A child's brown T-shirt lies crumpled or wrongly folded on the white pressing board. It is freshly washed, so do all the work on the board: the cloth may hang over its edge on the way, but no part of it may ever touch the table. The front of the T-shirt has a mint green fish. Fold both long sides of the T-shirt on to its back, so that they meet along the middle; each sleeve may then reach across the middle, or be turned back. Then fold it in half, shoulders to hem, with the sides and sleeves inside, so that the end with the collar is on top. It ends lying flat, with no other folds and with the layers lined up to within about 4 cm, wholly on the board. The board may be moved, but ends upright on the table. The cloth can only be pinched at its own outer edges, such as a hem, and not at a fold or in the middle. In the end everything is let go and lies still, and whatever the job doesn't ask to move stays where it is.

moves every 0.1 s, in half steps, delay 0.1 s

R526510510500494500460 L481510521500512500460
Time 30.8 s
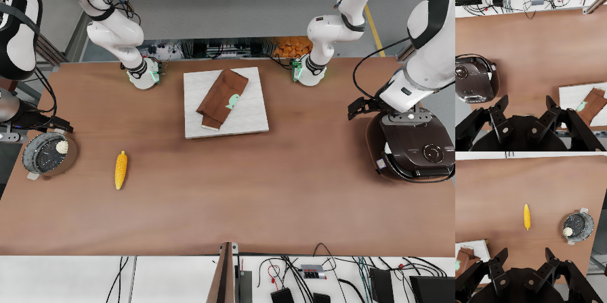C570 R345659329497600509400497499089e358595441 L609645336505600505400505503089e619593449

R552520520500488500460 L464522544500522500460
R574528531498484499460 L448530561499532502460
R585528540496480499465 L442532578497538501463
R586526549496480499482 L440530588497540503480
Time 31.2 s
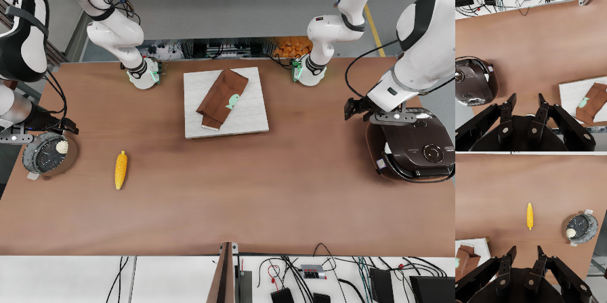C570 R352663330497599510400498494051e359595442 L604649339505600506401505512053e619592452

R582522553494480498487 L441528591497540503486
R582522553494480498500 L443530592496540505500
R580524553494480498500 L442532589496540505500
R581526551494480498500 L442534587496540505500
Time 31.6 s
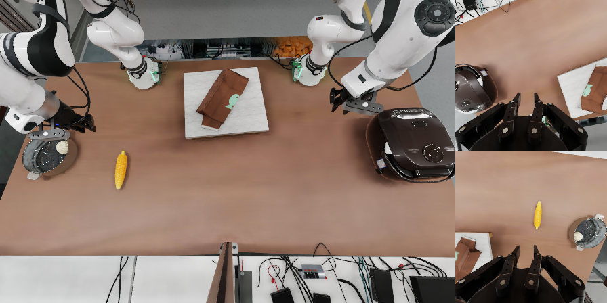C570 R365667335496600509401498484036e361593448 L595654350506600506405504531035e618590462

R582526549495480496500 L442534587496540505500
R582526549497480497500 L441534586496540505500
R583526547497480497500 L443532585495540507500
R584526548496480494500 L443532585495540507500
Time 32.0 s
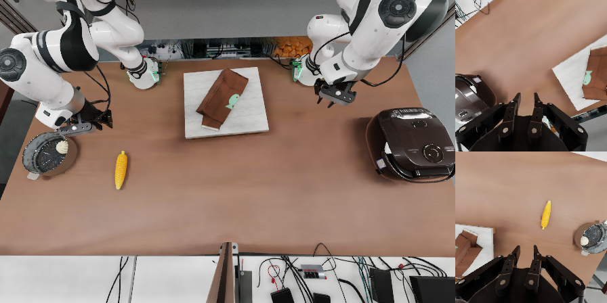C570 R378672341495600508404497474036e362592453 L586659361507600505413504549035e618590471

R585526546496480494500 L443532585497542507500
R584526548496480494500 L444532583497540507500
R583524547496480494500 L442532583495540507500
R584524548496480494500 L442532583495540507500
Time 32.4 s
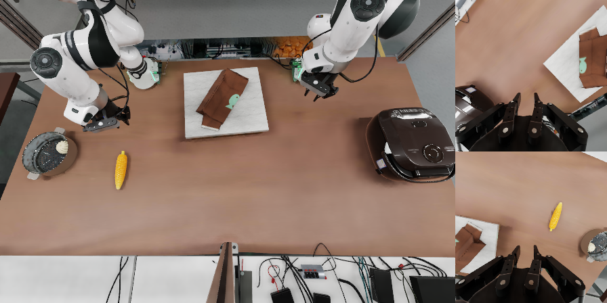C570 R391677346495600507407498464036e363592456 L577665372506600504424502565035e620590479

R583522545496480494500 L444530583496540505500
R583522545496480494500 L444530583496540505500
R583524545496480494500 L445530581497540507500
R581524545496480494500 L444530579497540507500
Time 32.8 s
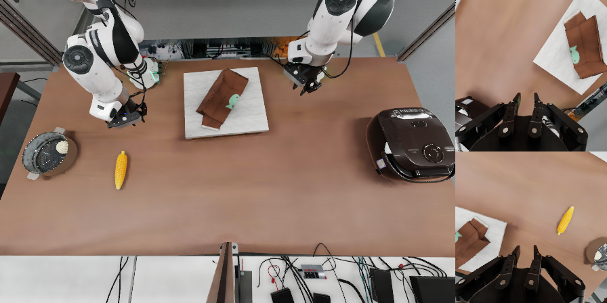C570 R402681351495600506410498456036e364592457 L569669381507600503436502577035e621591484

R581524545498480493500 L445530580497540507500
R581522545498482493500 L445530580497540507500
R582522543498482495500 L445528580497540507500
R583524541498480495500 L445528580497540507500
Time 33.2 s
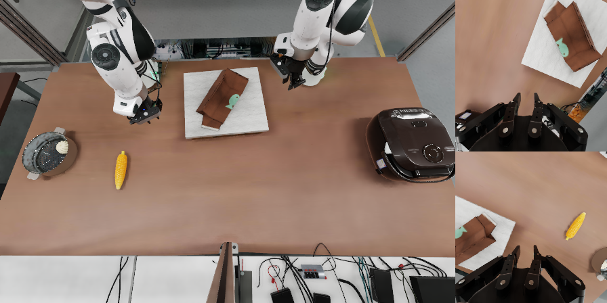C570 R415686357495600505415499447036e366592458 L560675392506600503451500587035e623592488

R585526540498480495500 L445528580497542507500
R586530538498482493500 L445528580497540507500
R587532536500482494500 L444530579497540507500
R588534534500482494500 L444530577497540507500
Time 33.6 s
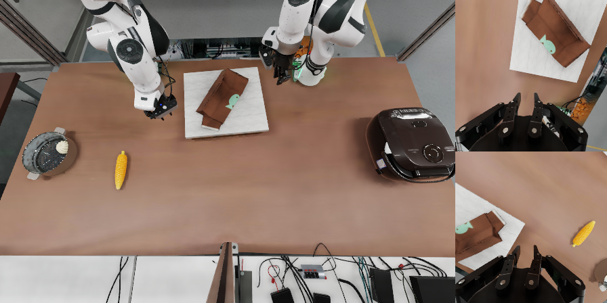C570 R429690363496600502422498437036e367592459 L550681404506600502472500596035e625592491

R588534534500482496500 L447528576497540507500
R590534533500482496500 L447528576497540507500
R590532533501482496500 L447528576497540507500
R588532532501484496500 L445528575499540508500
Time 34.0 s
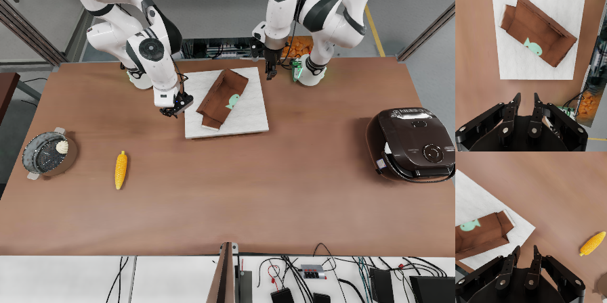C570 R441695369497600502430499429036e370593457 L541686415505600501491500600035e626593491

R590530529500484496500 L444530577500540506500
R593528526499484497500 L443530574500540506500
R594526524499484497500 L441532574502540507500
R595526522498484499500 L437536574502540505500
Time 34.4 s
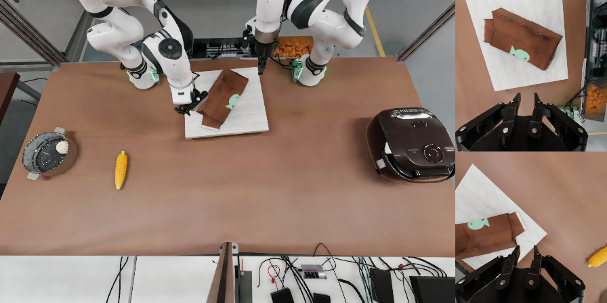C570 R454701376499600502437501422036e373594453 L533690426504600499510501600035e627593492

R593526519498484499500 L435538573504540506500
R588526517498486499500 L436538570505538504500
R568518507498490499500 L450530551505530504500
R559514504498492499500 L457524545505526504500
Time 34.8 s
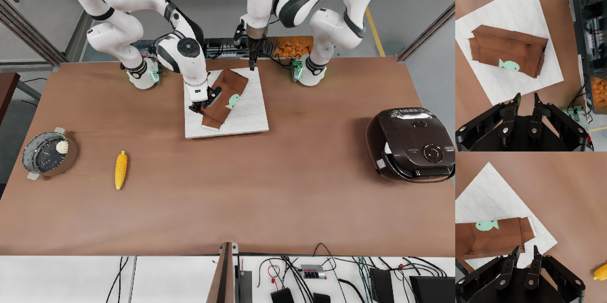C570 R466705381499600502445501416036e377595449 L525695436502600498528502596035e626592490

R551510501496494499500 L461518539505524504500
R549508502496494500500 L462514537505522504500
R546508503 L463510535505520504500
R540506503497498501500 L467508530505516504500
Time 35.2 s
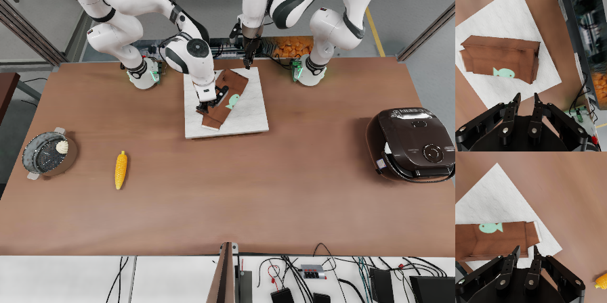C570 R472708383499600501450501413036e380597446 L521699441502600498537501593035e624592488

R537504499498498499500 L468504526505514504500
R532504495 L470504523503512503500
R530502495498498499500 L470502521503512503500
R529502496 L472504521503512503500
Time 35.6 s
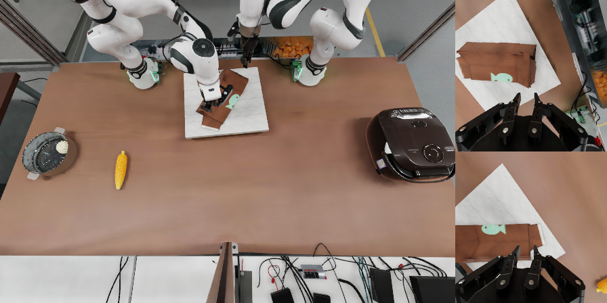C570 R476709384500600502452501412036e382598444 L519700444502600498542501591035e623591486

R529502496 L473502520503512503500
R525500497 L477500515503510503500
R520498493 L480498512503508503500
R514498491 L484498509503508503500
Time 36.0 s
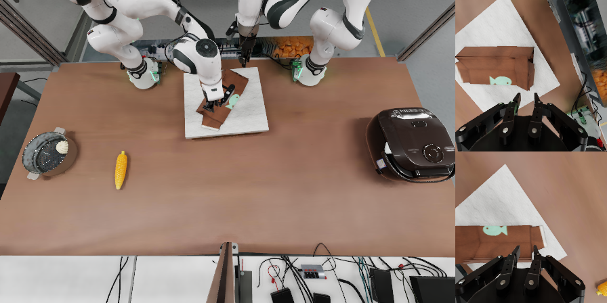C570 R478710385500600502453501412036e383598443 L517701446501600498545501590035e622591486

R513496490 L484496507503506503500
R512496492 L484496507504506501500
R512496492 L484496507504506501500
R511498494 L487498506
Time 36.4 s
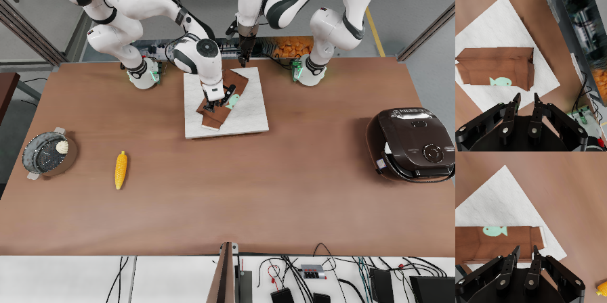C570 R479710385500600501453501412036e383599442 L517701446501600499546501589035e622591485

R508500497 L492498505
L495500502
hold
hold
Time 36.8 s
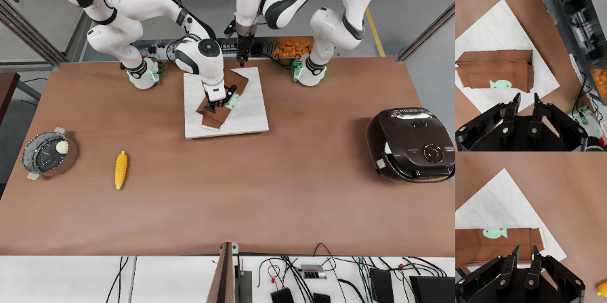C570 R480710384500600501452500412036e384599442 L515701447501600500548500588035e621591484

hold
R497498501
R497498501
R497498501
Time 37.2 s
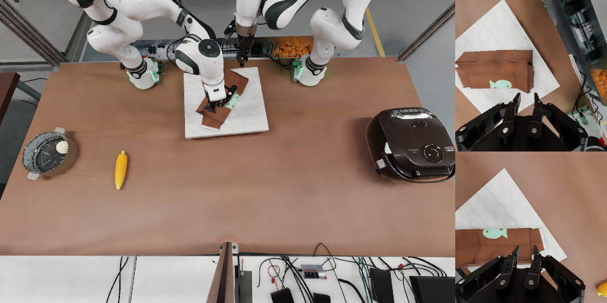C570 R480710384500600501452501412036e384599441 L515701447500600500548500588035e621591484

R497498501
R497498501
R496498500
R495528502498498499500 L500524494511500494500
R495558502497496501500 L496550488525500486500
R494586504 L494574483533502481500
R498602506 L486586480539502477500
R499582504 L483568483533502483500
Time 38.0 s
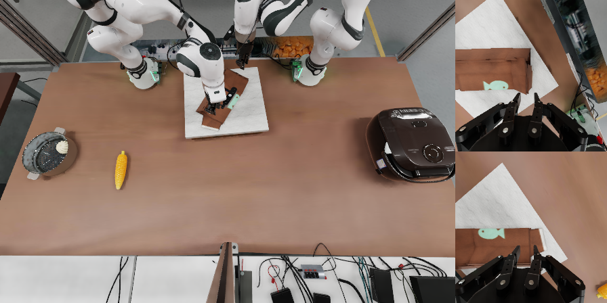C570 R480716384499600500454499411036e385600440 L516706446505600509548490587035e616591478

R499574502501498498500 L486562492525500486500
R498562499 L494550500514500491500
R497554497 L500540504507502494500
R496550499 L505532504
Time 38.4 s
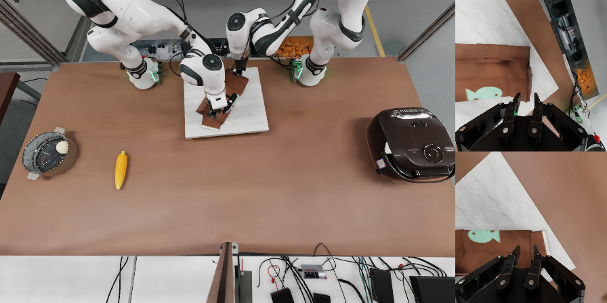C570 R480726385498600501455500411036e388603435 L514717445511597522547475585035e605592465

R496544499 L504528500
R496538499 L504526500
R496534499 L506528500
R494530498 L508528501
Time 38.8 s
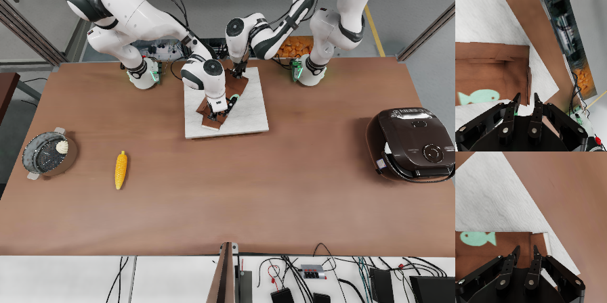C570 R480732385498600501455500411036e389605433 L514721446512596523547474585035e603593463

R494530500 L508528501
R494530500 L508528501
R494528500 L508526501
R494522500 L509520499
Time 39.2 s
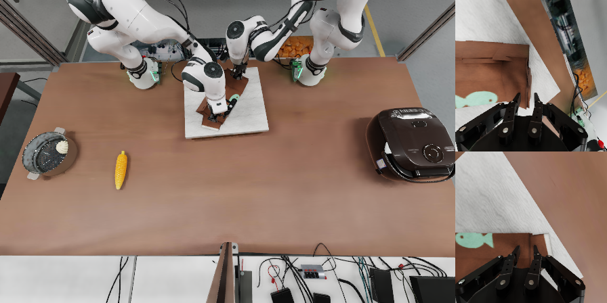C570 R480735385499600501455500411036e390606432 L514724447512596524547474584035e602593462

R494516498 L508514497
R494512498 L506510496
R494508498 L506508496
R496508499 L506508496
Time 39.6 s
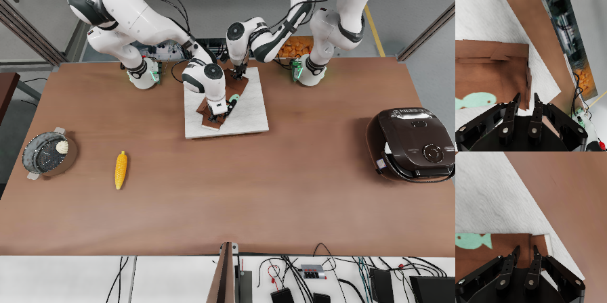C570 R480736385499600501455500411036e391606431 L514725447512596524547473584035e601593462

R496508499 L506508496
R494508500 L507506494
R493506502 L507504492
R496502500 L505502491
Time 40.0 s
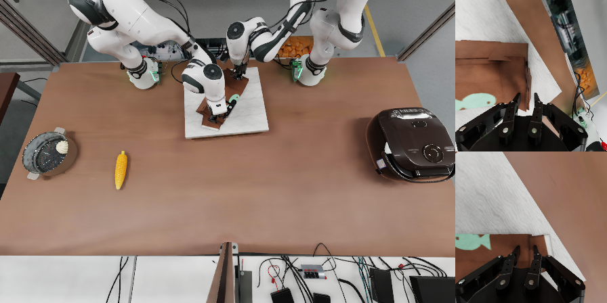C570 R480737384499600500454500411036e391606431 L514726447512597523548474584035e601593462

L503500493
R498496499 L502498494
R500496500
R498496499
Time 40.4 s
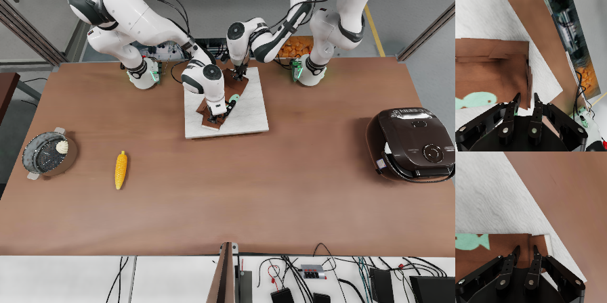C570 R480738385499600500454500411036e391606431 L515726446512597522548475584035e601593462

R498496499
R498496499
R498496499
R498496499
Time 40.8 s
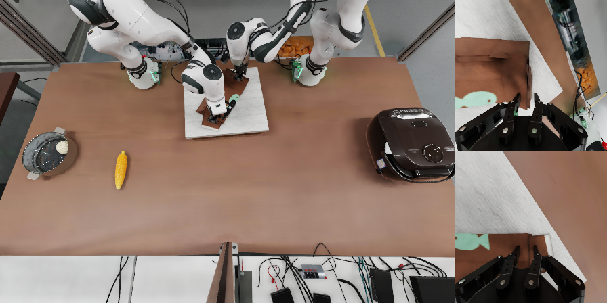C570 R480738384499600500454500411036e391606431 L515726446512597522547475584035e601593462

R497496501
hold
hold
hold
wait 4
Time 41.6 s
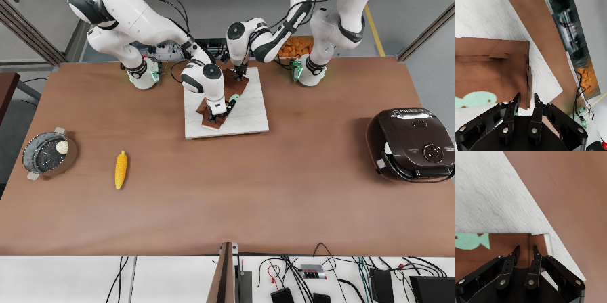C570 R479737385499600500454499411036e391606432 L515726446512597522547475584035e601593462

hold
R502500501500500500464 L500498500500500500464
R502500501500500500464 L500498500500500500464
R502500501500500500465 L500498500501500498465
R500500500500500500483 L502500501501500498481
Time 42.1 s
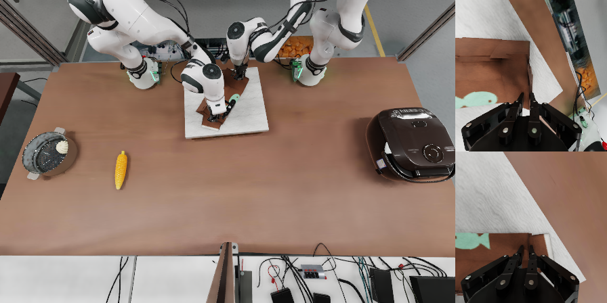C570 R479737385499600500454499411017e391606432 L515726446512597522547475584018e601593462

R500500500500500500488 L502500501501500498487
R500500500500500500488 L501500503501500498487
R500500500500500500488 L501500503501500498487
hold
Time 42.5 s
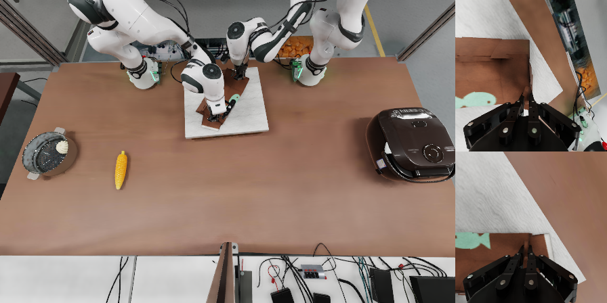C570 R479737385499600500454499411011e391606432 L515726446512597521547475585013e601593462

hold
hold
hold
hold
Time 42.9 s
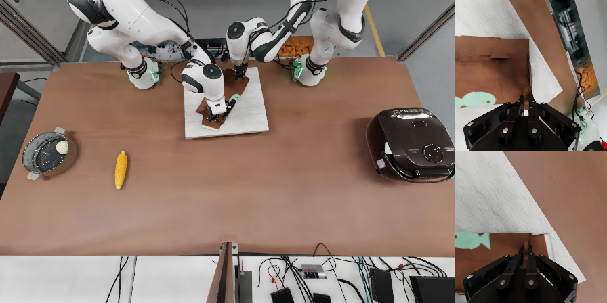C570 R479737385499600500454499411011e391606432 L515726446513597521547475585013e601593462

hold
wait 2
R495468507500504500490 L499478508496502505490
R491436512500508500490 L499454514491502507490
R476406534500518500490 L506432524487510510490
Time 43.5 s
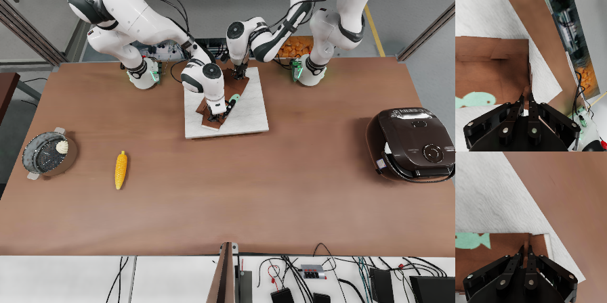C570 R479736384499600499454499411011e390605433 L515725446513597521548475584013e602593463

R462388558503524499490 L516418532484518513490
R447384582503530499490 L527412541482526514490
R435386595502534501490 L536416546483534515490
R433404594502534501490 L539428543488534515490
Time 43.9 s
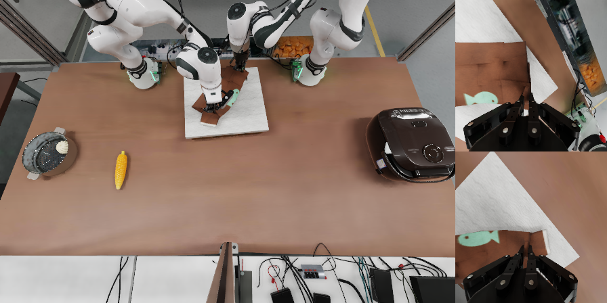C570 R476721391500600499443499418011e384599444 L514714450510599512555484582013e609591471

R440420588502532501490 L537442538492532514490
R447436582503528499490 L532452534495530513490
R454446581503528499490 L526460532498530510490
R459450583503528499490 L522464532501530509490
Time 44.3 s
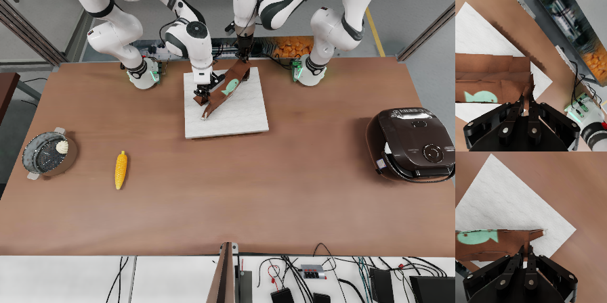C570 R468708403499600498431498428011e374593460 L518704455507600503568493573013e620591482

R462452586503528499490 L520464531503532510490
R475464565503520499490 L514476525505524508490
R475462565503518497490 L517474524505524508490
R472460571503520497490 L516472525505524508490
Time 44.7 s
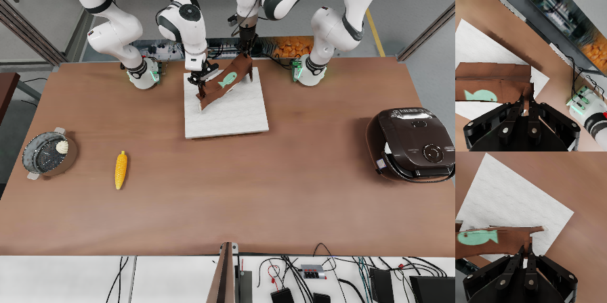C570 R462702413498600498422498437011e367592472 L519699459506600500577495564013e625591486

R469456580505524498490 L516468530505528510490
R477464564503518497490 L514474525505522508490
R476460566501518498490 L516472525505524508490
R474460572501522496490 L515470527505526508490
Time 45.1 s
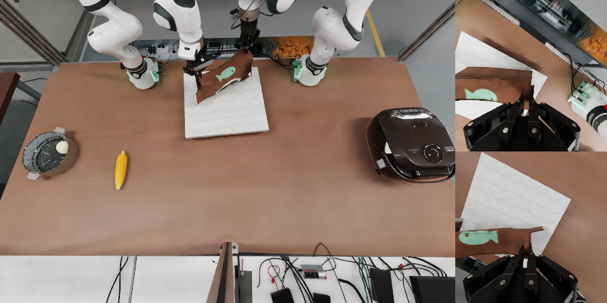C570 R458697422498600499416498446011e360593481 L520695461504600499583497555013e629592488

R473456582503524497490 L516468530505530508490
R479464565503518497490 L514474525505522508490
R480462567501518496490 L511472526505524508490
R479462576503520497490 L510470525506526507490
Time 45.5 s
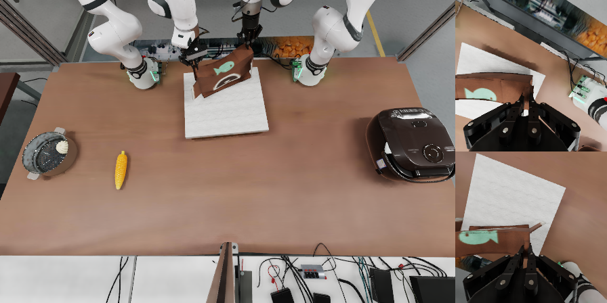C570 R454692430498600499411498455011e354595489 L521691464503600497588499547013e633593490

R479460588503524497490 L508468529506530507490
R478458595503526497490 L504464529509532505490
R479458599501526496490 L499460530509534505490
R479460593501526496490 L498462527509532504490
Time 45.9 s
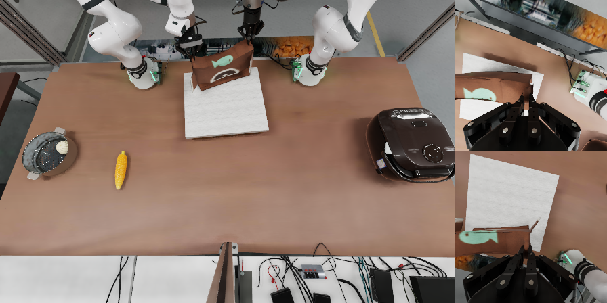C570 R450687443498600500405498468011e347599497 L522687467501600496594500535013e636594491

R485470571501518496490 L498470523509526504490
R489474562501516496490 L497474518507522503490
R492480555503514497490 L498478516507522503490
R495482552505512498490 L498480516507520503490
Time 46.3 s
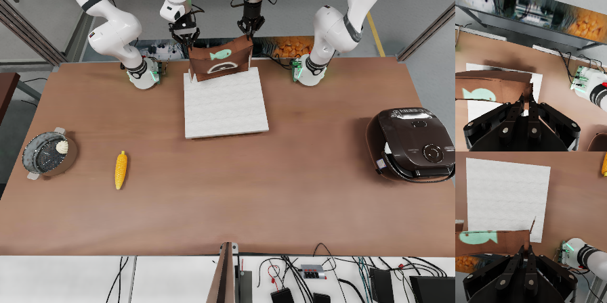C570 R447682453499600498402498478011e340603503 L521683469501600497597500525013e637594491

R496482548505510498490 L499482514507518503490
R500484543505508498490 L499484513506516502490
R502484539503506497490 L500486511506516502490
R503486537503504497490 L501486509506514502490
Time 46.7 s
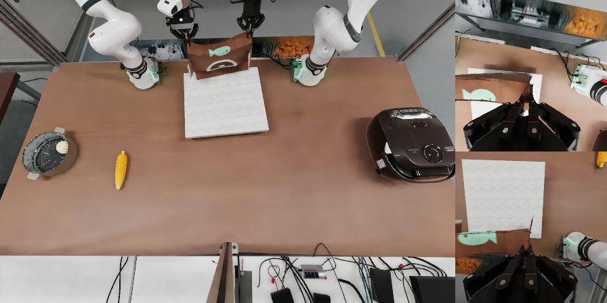C570 R445681457498600498401498484011e337605506 L521681470501600497598500520013e638594490

R501486535505504498490 L501486509506514502490
R501486535505504498490 L502488507506514502490
R501484535505504498490 L500488506506514502490
R505486530 L500490504505512504490
